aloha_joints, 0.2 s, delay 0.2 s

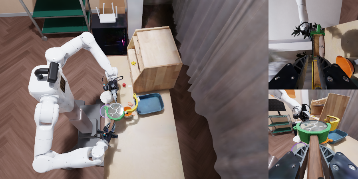R joints -113 -32 105 -104 39 5 67, 352 -221 191, 30 88 -37, 94 -33 -1, 24. L joints 15 -41 22 -96 35 -25 33, 391 -44 224, 10 -99 -6, 3 7 -100, 21. Camera 472 -586 1431, 5 46 -89, 100 -9 1
[0.258, -0.710, 0.389, -1.681, 0.616, -0.429, 0.579, 0.25, -1.978, -0.559, 1.833, -1.813, 0.684, 0.088, 1.162, 0.28]

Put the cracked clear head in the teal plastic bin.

[0.279, -0.769, 0.382, -1.707, 0.589, -0.355, 0.540, 0.26, -1.978, -0.559, 1.833, -1.813, 0.684, 0.088, 1.162, 0.00]
